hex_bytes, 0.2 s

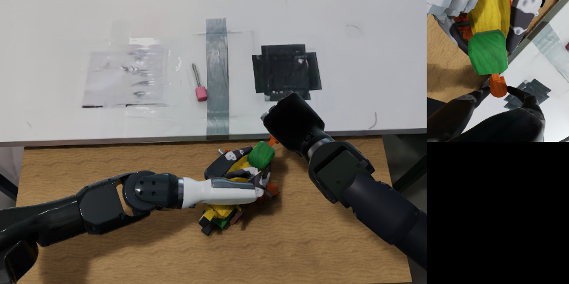R 129 806 392, 9 94 32, -66 -18 73, 26, tips 0 103 169, 1 147 186, -13 98 116, -31 103 119, -51 105 116. L 83 803 338, 52 33 79, 76 24 -60, 37, tips 36 88 175, 37 143 185, 37 94 119, 53 96 115, 70 102 112. Camera 905, 0 91 42, 100 0 0

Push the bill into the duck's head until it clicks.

8237FB7EB800800800FFF8008008008008008008008008008008008008008008007FD8037FD800800800FFF800800800800800800800800800800800800800800800
